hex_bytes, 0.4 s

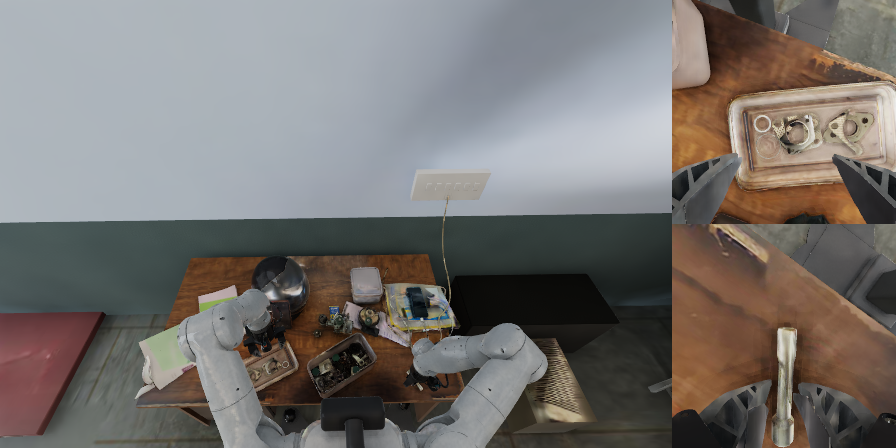R 302 1285 362, 0 100 0, -83 0 -56, 22. L -249 1161 424, 8 98 -21, -93 0 -36, 70. Camera 1301, 0 74 68, 100 0 0

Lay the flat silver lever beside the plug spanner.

7DD821702800800800B4B8008008008008008001E4
